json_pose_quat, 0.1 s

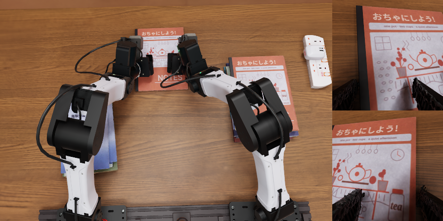R 525 -24 23, 70 24 -67, 14 -97 -20, 61. L 521 105 23, 70 -26 -67, -15 -96 22, 61. Camera 32 35 897, 32 -1 -95, -3 -100 0
{"right": {"position": [0.525, -0.024, 0.023], "rotation": [0.119, -0.913, -0.028, -0.389], "gripper": 0.061}, "left": {"position": [0.521, 0.105, 0.023], "rotation": [0.131, 0.914, -0.025, 0.384], "gripper": 0.061}}

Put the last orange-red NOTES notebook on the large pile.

{"right": {"position": [0.521, -0.012, 0.092], "rotation": [0.168, -0.891, -0.051, -0.419], "gripper": 0.062}, "left": {"position": [0.519, 0.076, 0.086], "rotation": [0.164, 0.895, -0.041, 0.413], "gripper": 0.062}}
